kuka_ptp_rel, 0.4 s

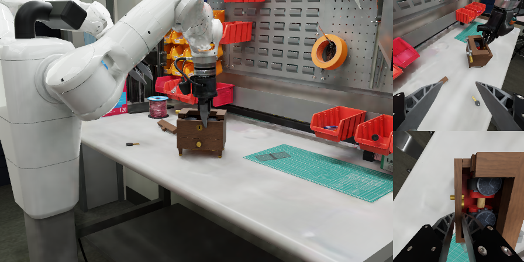R joints 39 -85 -52 -66 54 -2 73, 502 -64 119, 1 -1 -100, 81 59 0, 12. L joints 109 37 -103 -89 -87 19 -55, 493 238 222, 35 -57 -74, -86 -52 0, 68. Camera -434 -978 471, 67 69 -28, 72 -70 0

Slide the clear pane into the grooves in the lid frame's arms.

R: PTP_REL {A1 -0.10, A2 -0.27, A3 0.08, A4 0.57, A5 0.04, A6 -0.09, A7 0.67}
R: GRIP(26.7)
L: GRIP(66.7)
